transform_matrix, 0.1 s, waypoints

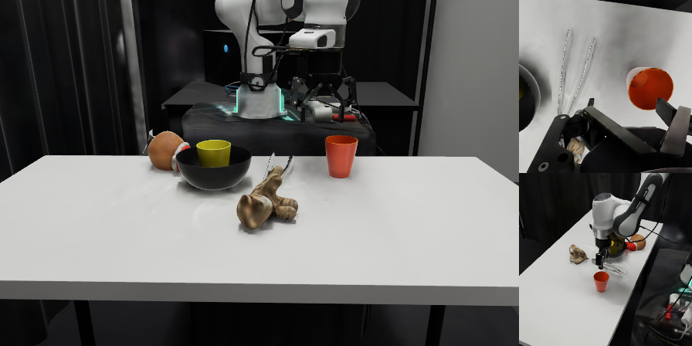R 428 170 132, 0 0 -100, -14 99 0, 85. Camera 1425 80 373, -94 -5 -34, -5 100 -1
matrix: -0.990 -0.139 0.004 0.428 -0.139 0.990 0.002 0.170 -0.005 0.002 -1.000 0.132; gripper: 0.085

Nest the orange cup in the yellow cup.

matrix: -0.991 -0.131 0.004 0.422 -0.131 0.991 0.000 0.193 -0.004 -0.001 -1.000 0.130
